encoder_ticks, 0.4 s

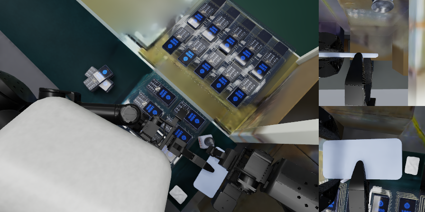R joints -92 -70 108 -126 28 -40 69, 284 -238 177, 0 0 -100, -17 99 0, 80. L joints -1 17 -47 -98 95 32 -8, 233 -232 180, 17 -98 0, 0 0 100, 8. Camera 183 -34 891, 13 12 -99, 69 -73 0
1004,1251,3278,618,2363,1592,2838,80,2035,2236,1512,935,3126,2413,1961,8

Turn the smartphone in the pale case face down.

1005,1250,3278,615,2364,1592,2838,39,2034,2236,1511,936,3127,2414,1960,47
